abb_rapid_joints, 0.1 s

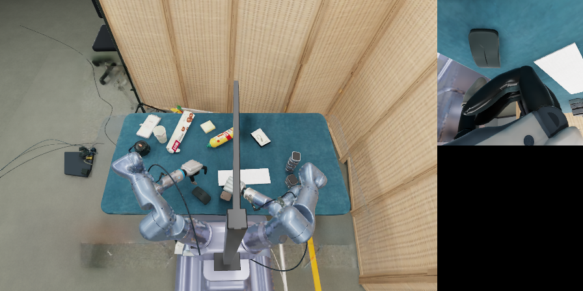R joints 51 -91 -6 -113 -60 61 -77, 275 -37 88, 0 1 -100, 36 93 1, 69, tips -26 88 120, -39 145 132, -35 80 77, -48 80 63, -63 77 56. L joints -60 -75 20 -99 68 60 -2, 331 145 104, -36 -47 -81, 80 -60 -1, 68, tips 16 87 121, 33 144 134, 34 76 83, 44 79 65, 61 78 58. Camera -173 17 1266, 52 3 -85, 4 -100 -1
T_ROB_R: MoveAbsJ [51.2,-90.6,-5.5,-113.0,-59.6,61.0,-76.6], vmax, fine, tool0;
T_ROB_R: g_MoveTo 68.9;
T_ROB_R: Set_thumb [-26.4,87.5,120.4];
T_ROB_R: Set_index [-39.2,144.7,131.6];
T_ROB_R: Set_middle [-35.1,80.0,77.0];
T_ROB_R: Set_ring [-47.6,80.2,63.0];
T_ROB_R: Set_little [-63.3,76.5,56.3];
T_ROB_L: MoveAbsJ [-60.5,-75.5,19.9,-99.2,67.6,60.5,-1.6], vmax, fine, tool0;
T_ROB_L: g_MoveTo 67.6;
T_ROB_L: Set_thumb [16.5,86.8,120.7];
T_ROB_L: Set_index [32.5,143.7,133.5];
T_ROB_L: Set_middle [34.2,76.1,82.8];
T_ROB_L: Set_ring [43.9,79.2,65.3];
T_ROB_L: Set_little [60.8,77.7,58.3];

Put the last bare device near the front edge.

T_ROB_R: MoveAbsJ [49.1,-84.1,-8.0,-113.0,-66.2,59.1,-70.5], vmax, fine, tool0;
T_ROB_R: g_MoveTo 75.2;
T_ROB_R: Set_thumb [-26.2,88.1,119.9];
T_ROB_R: Set_index [-39.3,144.6,131.6];
T_ROB_L: g_MoveTo 72.4;
T_ROB_L: Set_thumb [16.3,87.4,120.2];
T_ROB_L: Set_index [32.6,142.9,133.5];
